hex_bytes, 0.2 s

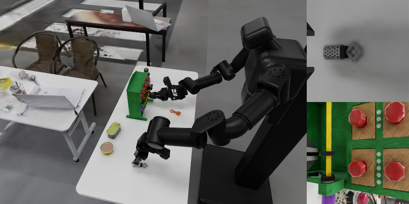R -11 943 1058, -92 34 21, 22 0 97, 6. L -93 978 581, -42 91 6, -14 1 -99, 48. Camera 1042, 0 69 73, 100 0 0

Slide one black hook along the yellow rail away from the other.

8017647F47F97F980CF778008008008008008008B3
